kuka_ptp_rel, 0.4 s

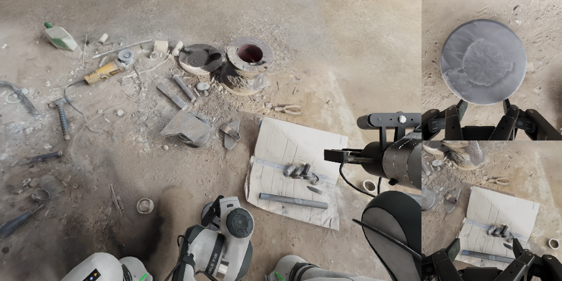R joints -2 -64 -8 -163 -6 126 -5, 345 -360 390, 46 -1 -89, -1 -100 0, 89. L joints 48 -32 -124 -147 -64 151 -74, 171 -72 21, 0 0 -100, 80 -60 0, 64. Camera 150 3 893, 42 -1 -91, -1 -100 0

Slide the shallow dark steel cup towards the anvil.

L: PTP_REL {A1 1.17, A2 0.45, A3 0.36, A4 -1.06, A5 -0.69, A6 0.46, A7 2.53}
L: GRIP(65.2)
